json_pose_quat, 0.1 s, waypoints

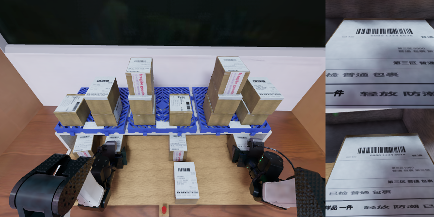R 430 -353 88, 94 -4 -35, -5 -100 -2, 75. L 424 239 73, 96 5 -27, 5 -100 -1, 75. Camera 48 6 713, 71 2 -70, 2 -100 0
{"right": {"position": [0.430, -0.353, 0.088], "rotation": [0.007, 0.822, -0.024, 0.569], "gripper": 0.075}, "left": {"position": [0.424, 0.239, 0.073], "rotation": [0.019, -0.798, -0.019, -0.602], "gripper": 0.075}}

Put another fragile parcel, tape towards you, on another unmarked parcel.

{"right": {"position": [0.400, -0.354, 0.114], "rotation": [0.011, 0.809, -0.019, 0.587], "gripper": 0.034}, "left": {"position": [0.393, 0.238, 0.098], "rotation": [0.019, -0.789, -0.024, -0.614], "gripper": 0.034}}
